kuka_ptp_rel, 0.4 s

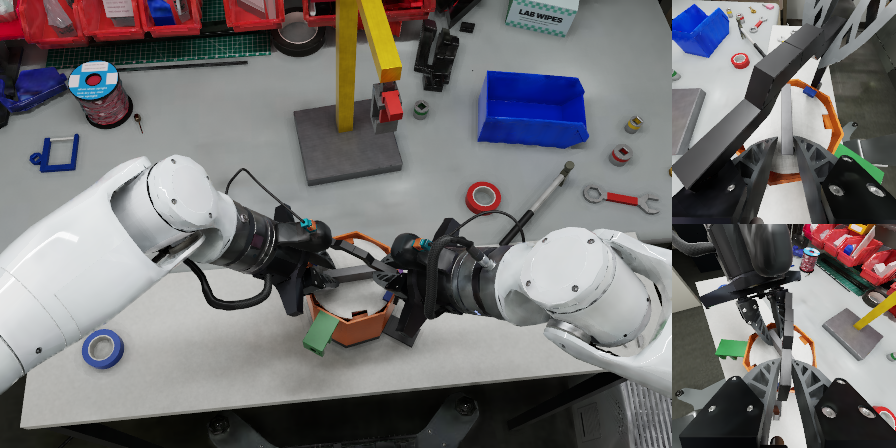R joints -104 36 125 -132 117 36 6, 366 -29 199, 40 53 -74, 85 -52 9, 9. L joints -55 -48 55 -106 -86 19 -48, 387 35 133, 4 -58 -81, -100 -7 0, 18. Camera 94 51 899, 44 -4 -90, -8 -100 0

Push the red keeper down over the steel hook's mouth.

R: PTP_REL {A1 0.00, A2 0.00, A3 0.01, A4 -0.02, A5 0.00, A6 0.00, A7 -0.06}
R: GRIP(0.0)
L: PTP_REL {A1 -4.87, A2 3.10, A3 1.50, A4 -1.53, A5 0.32, A6 2.82, A7 -2.12}
L: GRIP(17.3)
